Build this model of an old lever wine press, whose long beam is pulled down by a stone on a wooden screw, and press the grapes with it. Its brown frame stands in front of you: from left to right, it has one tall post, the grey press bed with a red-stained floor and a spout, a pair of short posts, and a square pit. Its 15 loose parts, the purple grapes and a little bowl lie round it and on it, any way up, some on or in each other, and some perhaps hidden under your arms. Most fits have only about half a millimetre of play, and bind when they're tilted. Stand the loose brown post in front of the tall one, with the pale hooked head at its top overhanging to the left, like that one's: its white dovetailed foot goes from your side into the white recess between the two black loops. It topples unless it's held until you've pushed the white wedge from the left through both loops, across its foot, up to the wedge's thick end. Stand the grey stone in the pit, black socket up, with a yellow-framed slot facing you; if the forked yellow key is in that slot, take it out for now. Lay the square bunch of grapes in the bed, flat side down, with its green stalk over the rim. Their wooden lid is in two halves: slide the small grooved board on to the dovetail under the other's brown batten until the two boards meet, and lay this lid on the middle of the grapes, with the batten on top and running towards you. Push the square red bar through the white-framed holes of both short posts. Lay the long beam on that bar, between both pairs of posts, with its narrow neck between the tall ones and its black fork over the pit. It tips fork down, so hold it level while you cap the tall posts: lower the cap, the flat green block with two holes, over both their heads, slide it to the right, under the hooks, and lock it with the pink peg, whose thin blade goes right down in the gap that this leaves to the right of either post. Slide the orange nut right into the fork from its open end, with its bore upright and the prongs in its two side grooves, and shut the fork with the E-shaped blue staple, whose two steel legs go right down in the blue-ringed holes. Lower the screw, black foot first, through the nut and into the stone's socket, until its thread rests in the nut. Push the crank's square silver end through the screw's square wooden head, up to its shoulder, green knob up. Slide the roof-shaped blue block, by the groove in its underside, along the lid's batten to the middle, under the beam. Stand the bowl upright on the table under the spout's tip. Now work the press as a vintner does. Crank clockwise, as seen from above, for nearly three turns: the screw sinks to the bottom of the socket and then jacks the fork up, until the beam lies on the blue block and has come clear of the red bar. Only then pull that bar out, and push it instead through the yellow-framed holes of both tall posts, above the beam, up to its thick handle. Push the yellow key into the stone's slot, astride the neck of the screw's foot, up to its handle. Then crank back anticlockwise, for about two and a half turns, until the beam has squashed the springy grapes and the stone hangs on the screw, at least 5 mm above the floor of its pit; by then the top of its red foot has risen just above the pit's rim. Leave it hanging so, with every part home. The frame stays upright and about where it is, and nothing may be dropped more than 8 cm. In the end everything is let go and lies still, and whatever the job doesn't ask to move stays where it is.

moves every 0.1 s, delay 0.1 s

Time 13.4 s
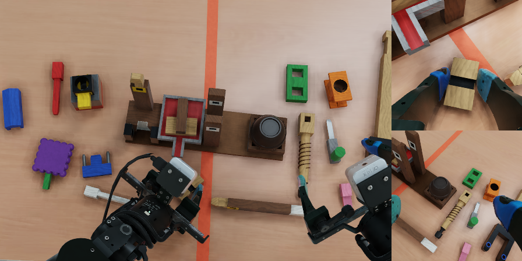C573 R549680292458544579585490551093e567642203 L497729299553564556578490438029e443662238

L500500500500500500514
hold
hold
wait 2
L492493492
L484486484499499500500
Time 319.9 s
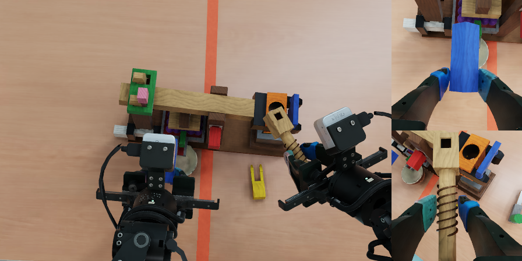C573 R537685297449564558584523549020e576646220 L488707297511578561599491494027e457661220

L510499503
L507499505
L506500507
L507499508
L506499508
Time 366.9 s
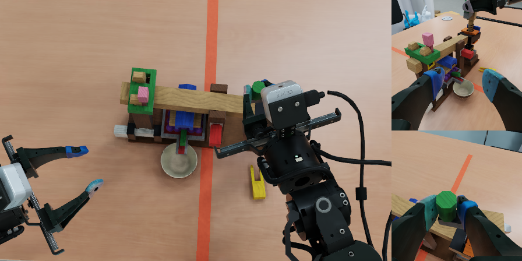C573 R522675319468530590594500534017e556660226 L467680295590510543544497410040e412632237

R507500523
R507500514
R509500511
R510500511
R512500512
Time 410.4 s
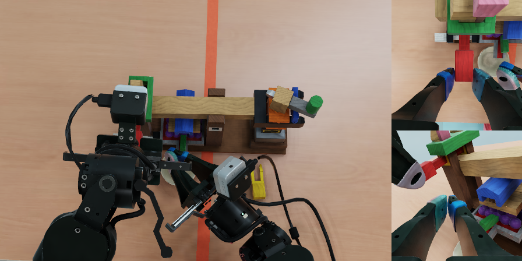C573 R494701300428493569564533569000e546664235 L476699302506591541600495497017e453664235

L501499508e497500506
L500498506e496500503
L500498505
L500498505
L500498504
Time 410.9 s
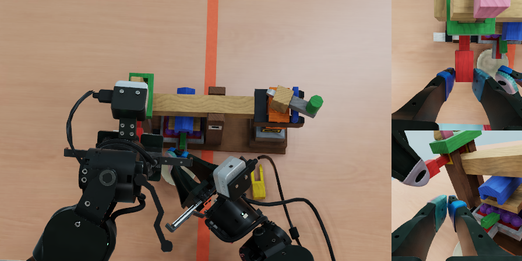C573 R494701300428493569564533569000e546664235 L476699303506591540600495497017e453664237

L500498504
L500498504
L500499504
L500499503
L500499502
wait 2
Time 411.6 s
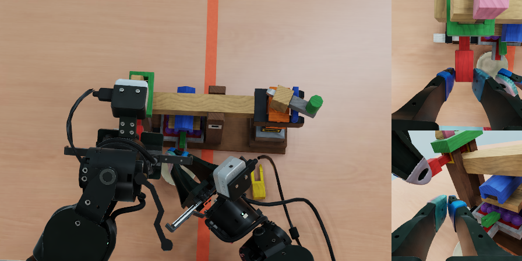C573 R494701300428493569564533569000e546664235 L476699304506591542600495497017e453664237

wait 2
L499501498500501500500
L498501498499502500500
L498501498499503500500
L498501498499504500500
L500501500
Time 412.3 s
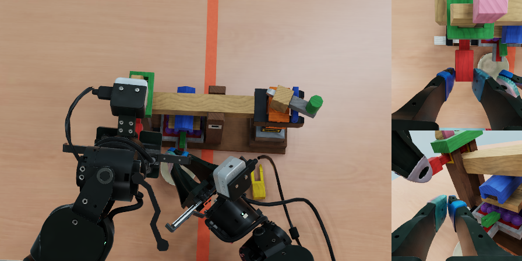C573 R494701300428493569564533569000e546664235 L476699305507590542600495494017e452664237

L502501502
L502500503
L501500503
L501501502
Le495499503
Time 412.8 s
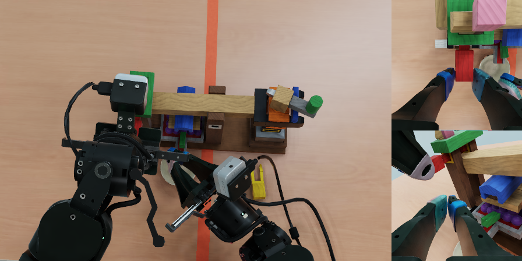C573 R494701300428493569564533569000e546664235 L476698306507590542600495492017e451664239

Le495499501
hold
hold
hold
L501501501
L501501502
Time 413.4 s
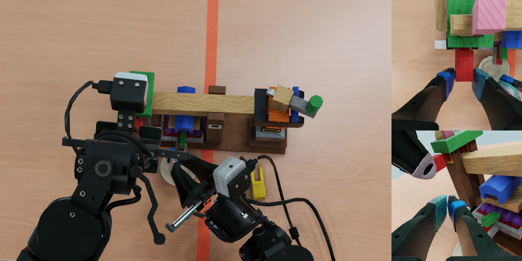C573 R494701300428493569564533569000e546664235 L476699307508591542600495493017e451664239

L501500503
L500500504
L500500503
hold
hold
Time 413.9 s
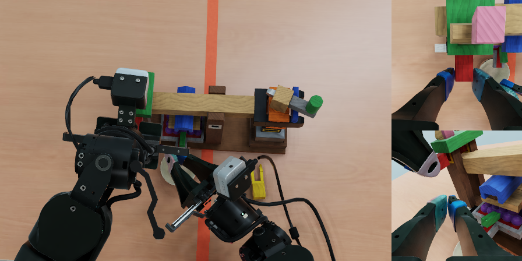C573 R494701300428493569564533570000e546664235 L476699308508591542600495492017e451664241

hold
L500501501
L500501503
L500500504
L500500504
L500500502
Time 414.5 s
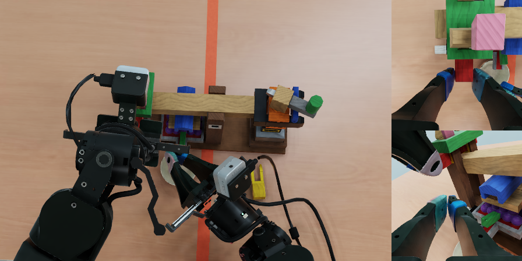C573 R494701300428493569564533570000e546664235 L476699309508591541600495492017e451664242

hold
hold
hold
L500500501500500500514
L500500501500500500510
L500500500500500500505
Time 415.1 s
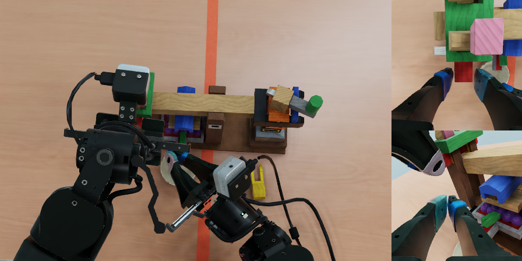C573 R494701300428493569564533570000e546664234 L476699309508591541600495492024e451664242

hold
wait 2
R512506495497506495540 L499501487
R525513490494512490540 L498501475
R531518483492514489539 L503509473504506499474
R530517482493514489519 L509514479510511497474
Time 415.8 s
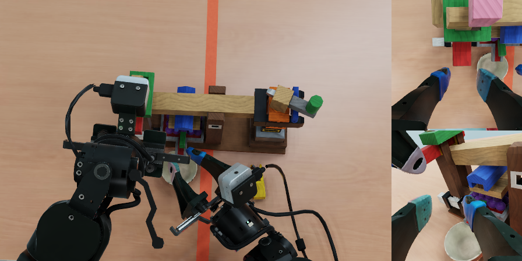C573 R499704298435502576573530561036e547663229 L476699305509590543599494491021e450663237

R530515484493514489507 L512521479510513495487
R530515483492514488500 L512524481509513495500
R531515483493514488500 L511526482509512496500
R530516483493514489500 L511526482509512497500
R529517483493514489500 L511526482509513497500
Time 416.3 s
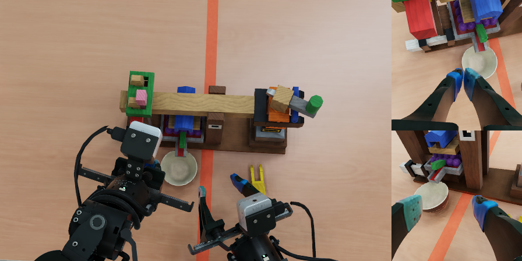C573 R512711289458523588590519538049e549659217 L483708299528577558594490468000e444659224

R529516483492514489500e501493486 L511525483509513496500
R516509489495508493500e503496493 L505518487504507498500
R513507490496506494500 L504516488503506499500
R515509490496507494500 L506513491506508498500
R516511488495508494500 L505517489505508499500
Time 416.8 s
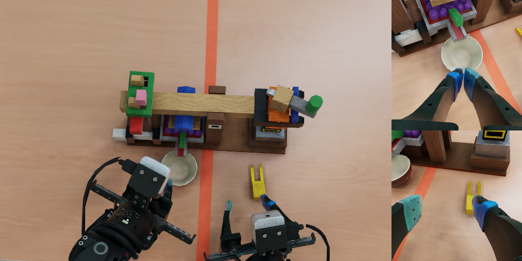C573 R522716284478536591598507521049e549656212 L488716295543565562587489452000e442657221

R511507493497506496500 L502512492503505500500
R508508498497504497500 L503511496503504500500
R507509502497503497500 L503509499503504500500
R506509504498503498500 L502510500502503500500
R505507506499503498500 L504507500502503499500
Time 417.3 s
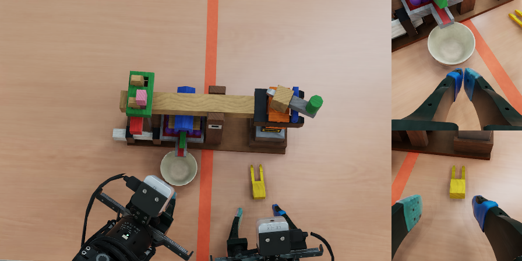C573 R527719282487541590599502513049e548656211 L489722292549561563583491444000e442658222

R505507505499503498500 L503507500502503499500
R504506505499502498500e503504508 L503507500502502500500
R504506505499502499500e504504509 L503507500502502500500
R501504503 L503505500
R501502501 L500503500
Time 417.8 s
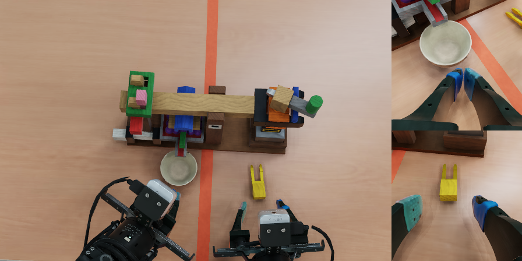C573 R528722284491543590600501509049e548658215 L491724292552558563581491442000e443659224

hold
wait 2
R499504507 L499500505
R498507514 L497501509500499500500
R497507516 L497501512
R497506513501501501500 L500501511
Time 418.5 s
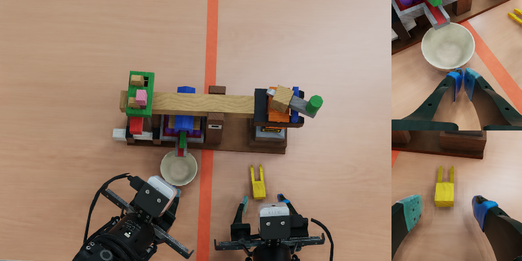C573 R529724288492543590600499509049e548659217 L491724294552557563580491441000e444659225

R498506508 L500500511
R498504506 L500500509
R499502503499500501460 L498501505
R499500502500500501460e504501503 L498501503
R499500500500500501464 L498501501
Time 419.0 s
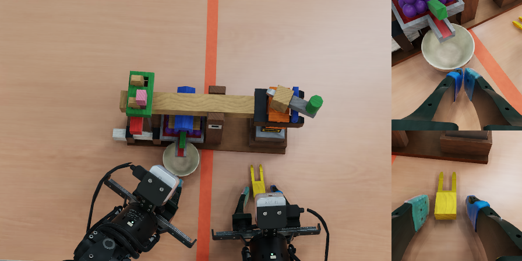C573 R528726291492543590600501508019e546661221 L492724298552557563580491441000e445660227

R499500500500499500481 L498501501
R500500500500500500481 L498501501
R500500500500500500481 L498501501
R499496499
R499491499
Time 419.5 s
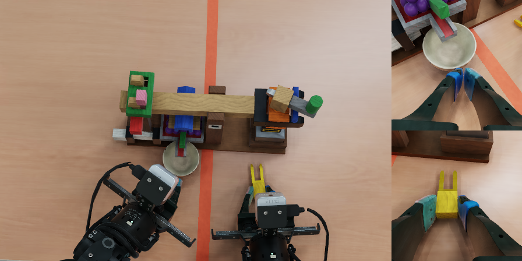C573 R528725291492543590600501509019e547661221 L491725298552558563581491442000e445661228

R499493498
R499494497
R499494497
R499493498
R499493498
